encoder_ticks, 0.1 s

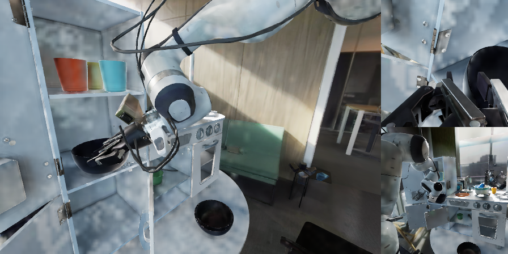R joints -15 17 42 -121 111 160 30, 607 326 429, 50 72 -48, 86 -48 16, 37. Camera 131 413 643, 71 -65 -27, -67 -75 4
1876,2244,2524,671,3306,3869,2394,37

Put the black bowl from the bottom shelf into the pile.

1885,2252,2524,683,3309,3894,2392,37
